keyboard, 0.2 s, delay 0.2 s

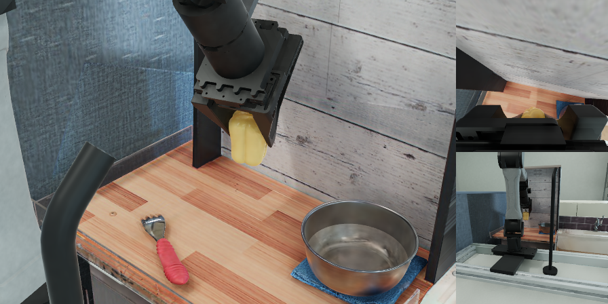R 24 375 664, 33 81 48, 87 -7 -49, 41. Camera 487, 0 51 86, 100 0 0

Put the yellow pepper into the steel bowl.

> d23 r1 s19 q1 x11
